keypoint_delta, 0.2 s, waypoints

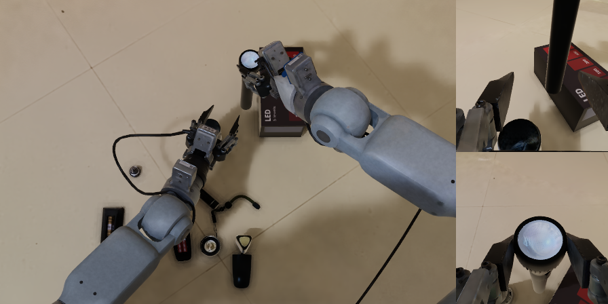R 43 1114 509, -48 62 62, 79 0 61, 47. L -7 1253 446, 38 34 86, 92 -2 -40, 61. Camera 1460, 0 96 27, 100 0 0

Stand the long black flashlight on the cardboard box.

R513498516535498529465498475 L484509470482503507519503491
